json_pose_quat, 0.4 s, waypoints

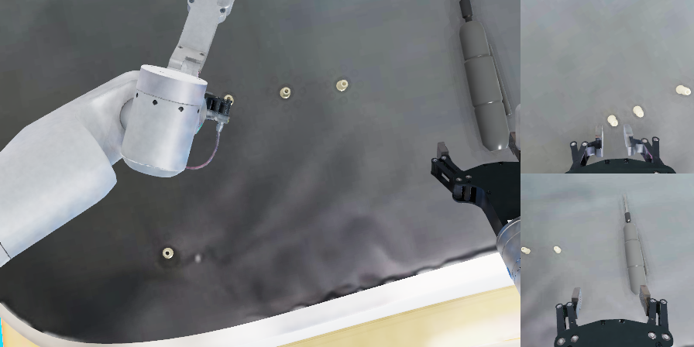R 466 -232 928, 82 10 -56, 14 -99 2, 71. L 557 80 867, 47 -2 -88, -25 -96 -11, 26. Camera 169 4 1776, 31 0 -95, -1 -100 0
{"right": {"position": [0.466, -0.232, 0.928], "rotation": [0.025, -0.882, -0.064, -0.467], "gripper": 0.071}, "left": {"position": [0.557, 0.080, 0.867], "rotation": [0.022, -0.961, 0.135, -0.241], "gripper": 0.026}}

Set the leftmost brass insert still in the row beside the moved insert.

{"left": {"position": [0.566, 0.079, 0.834], "rotation": [0.023, -0.960, 0.137, -0.241], "gripper": 0.027}}
